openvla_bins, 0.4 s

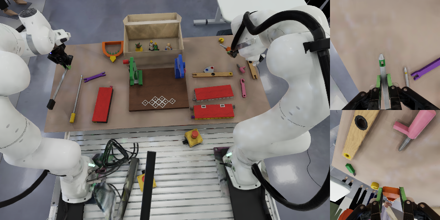R 383 -342 1124, -23 -9 97, -65 75 -9, 39. L -542 -240 1088, 1 44 90, 99 10 -6, 12. Camera 939, -1 -43 -90

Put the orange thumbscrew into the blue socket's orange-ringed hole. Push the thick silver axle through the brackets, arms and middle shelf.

97 143 115 135 121 97 0 156 144 108 130 144 158 0
